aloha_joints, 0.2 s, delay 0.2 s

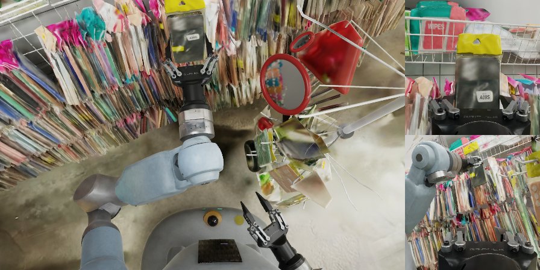R joints -144 72 33 140 26 30 -26, 198 -97 682, 87 50 0, 47 -82 -34, 52. L joints 18 -74 20 -124 -54 36 -83, 572 54 859, 100 8 -4, 8 -100 2, 83. Camera 187 30 1536, 22 -1 -98, -3 -100 0
[0.314, -1.292, 0.352, -2.156, -0.945, 0.634, -1.445, 0.80, -2.517, 1.252, 0.568, 2.451, 0.462, 0.519, -0.446, 0.50]

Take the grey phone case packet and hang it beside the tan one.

[0.406, -1.109, 0.362, -2.293, -0.973, 0.576, -1.276, 0.56, -2.517, 1.252, 0.568, 2.451, 0.462, 0.519, -0.446, 0.50]
